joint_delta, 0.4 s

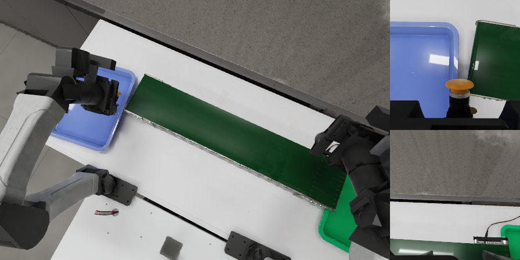R joints 0 73 76 -45 -1 0, 338 -268 263, 75 1 -66, 1 -100 -1, 73. L joints 17 73 59 -57 3 9, 225 333 128, 33 4 -94, 12 -99 0, 34. Camera 144 -12 755, 20 11 -97, 40 -92 -2

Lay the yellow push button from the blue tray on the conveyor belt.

L256527526498433304466
